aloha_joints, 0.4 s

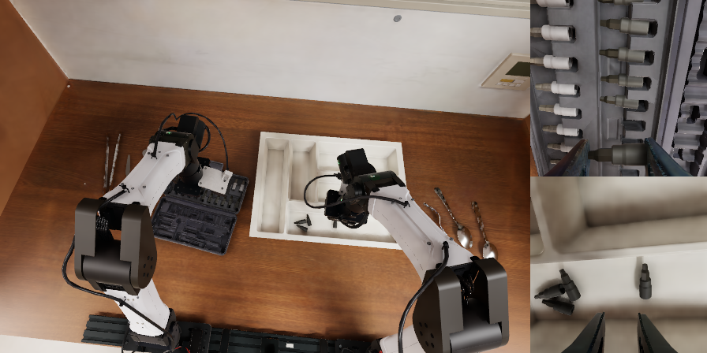R joints 17 101 70 -51 -4 23, 329 -138 79, 10 10 -99, -10 -99 -11, 22. L joints -3 109 81 -56 0 94, 371 235 74, 7 -1 -100, -99 11 -7, 34. Camera 58 35 845, 43 3 -90, 10 -99 2
[-0.052, 1.904, 1.406, -0.982, -0.006, 1.647, 0.36, 0.298, 1.770, 1.219, -0.887, -0.061, 0.393, 0.23]

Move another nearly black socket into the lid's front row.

[-0.025, 1.950, 1.416, -0.972, -0.019, 1.699, 0.30, 0.305, 1.710, 1.124, -0.811, 0.037, 0.323, 0.22]
